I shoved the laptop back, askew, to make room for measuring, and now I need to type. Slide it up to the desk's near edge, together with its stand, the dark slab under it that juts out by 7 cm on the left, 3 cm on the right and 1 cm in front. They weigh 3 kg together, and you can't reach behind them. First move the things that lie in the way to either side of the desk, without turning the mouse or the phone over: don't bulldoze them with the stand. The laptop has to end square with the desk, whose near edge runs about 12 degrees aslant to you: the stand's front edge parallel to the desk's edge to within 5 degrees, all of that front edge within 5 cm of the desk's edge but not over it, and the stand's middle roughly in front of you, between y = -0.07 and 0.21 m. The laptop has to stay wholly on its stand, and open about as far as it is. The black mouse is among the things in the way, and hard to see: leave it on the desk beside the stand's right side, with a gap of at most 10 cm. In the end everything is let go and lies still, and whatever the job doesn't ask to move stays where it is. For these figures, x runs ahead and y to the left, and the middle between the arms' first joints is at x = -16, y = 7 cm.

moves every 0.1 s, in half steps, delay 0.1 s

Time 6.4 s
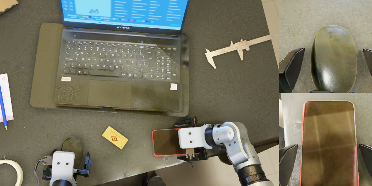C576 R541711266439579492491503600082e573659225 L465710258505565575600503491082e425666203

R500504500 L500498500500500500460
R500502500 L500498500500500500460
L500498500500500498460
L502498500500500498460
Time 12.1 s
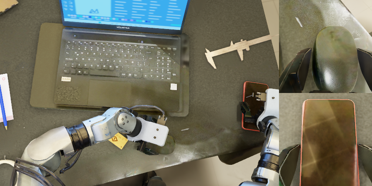C576 R599712292505579561599503488076e571657233 L528710266572565474466500406062e458664255

L504498504
L504498506
L502498504
L500498504
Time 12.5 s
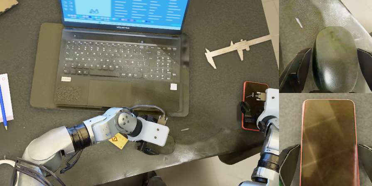C576 R599712292506579561599502488076e571657233 L528710266571565474466500406062e458664255

hold
hold
hold
hold
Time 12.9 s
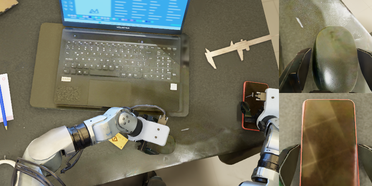C576 R599711292506579561599502489076e571657233 L528710266571566475466500406062e459664256

hold
R502500498500500500514 L502498502500502498514
R502500500500500500507 L500498502500502498514
R502500500500502500506 L500498502500502498513
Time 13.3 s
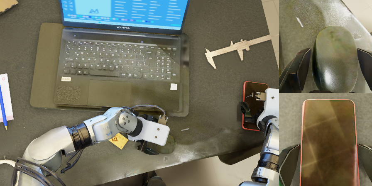C576 R599712292506579561599501489078e571657233 L528711267571566475467500406068e459664256

L506494496
R498498504 L504496496
R498498504 L502498498
R498498504
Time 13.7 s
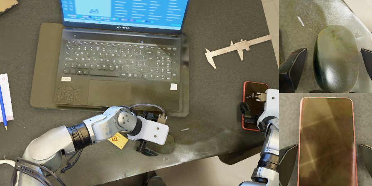C576 R599712291507580560599501488081e571657232 L528710267571565475466500406076e459664256

R496470502 L502486500
R494442502502498502500 L502472500
R468434494502484502500 L500462498
R445444486502474502500 L500460498
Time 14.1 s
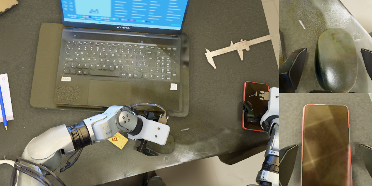C576 R600706291507579561599500489081e573655230 L528708267571566475465502406076e458663256

R449464488504476502500 L500472498
R438474492506472502500 L502472500
R431486485506466502500 L500468500
R443490486506472502500 L500472502
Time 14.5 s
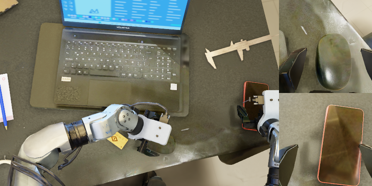C576 R591701288497579561600501504081e576654223 L528703267571566474465501406076e457660257

R439488490508470503500 L494470500500498502500
R433488487508466503500 L488466501500500504500
R445490488506472502500 L488472501
R441488488508470503500 L478482500501504508500
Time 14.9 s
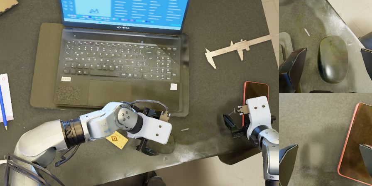C576 R581701284485579560597501523081e577653217 L527698267570567475465502406076e456657259

R433490483508466503500 L466490502503506512500
R445492484506472502500 L470492504503506510500
R443490486508470503500 L468504500503506512500
R437492482506468502500 L462510501505508514500
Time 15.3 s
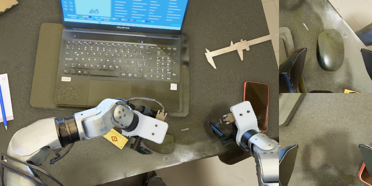C576 R570701281472577558592503540081e578653213 L522696268565571474461501408076e453654259

R449494482504472500500 L466510506505506512500
R443494482504470500500e497508488 L464512506507506513500
R436500476504466500500e497510488 L462512505509508515500
R449500478504472500500 L467510508507506513500
